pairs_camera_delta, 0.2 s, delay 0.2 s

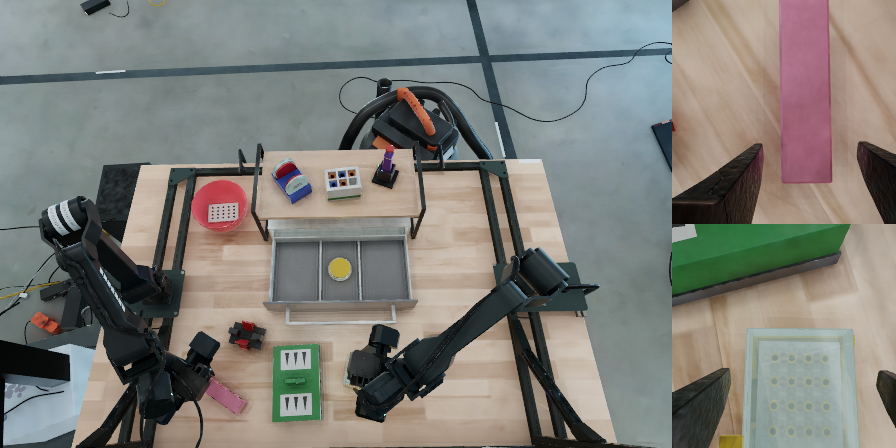R 58 329 900, -46 27 85, 24 -88 41, 79. L -300 361 904, 34 56 75, -50 79 -36, 51. Camera 1029, -3 -43 -90

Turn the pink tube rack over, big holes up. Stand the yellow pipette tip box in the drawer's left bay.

R: position x=-12 y=+14 z=+36 rotation rx=-0.1 ry=-0.1 rz=+0.1 grip=+1 | L: position x=+7 y=+16 z=+27 rotation rx=+0.1 ry=+0.5 rz=+0.3 grip=-5
